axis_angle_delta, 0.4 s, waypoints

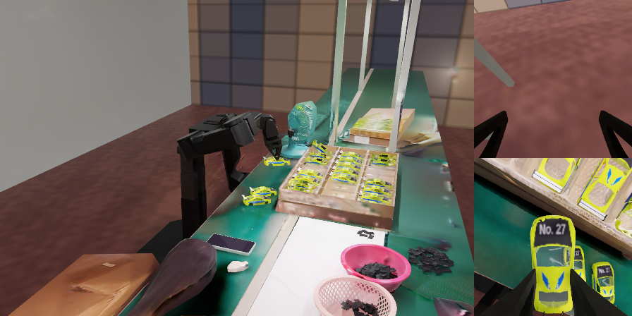R 471 -72 163, 22 11 -97, 49 -87 1, 35. L 610 263 -228, 84 8 -53, 1 -99 -12, 99. Base. Camera 944 -1833 815, -33 88 -34, 93 35 0

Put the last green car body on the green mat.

right position: -3.7 -0.1 -3.7; rotation: 0.01 0.37 0.93 4.2; gripper: 0.0
left position: 0.0 0.0 0.0
base: 0.0 0.0 0.0
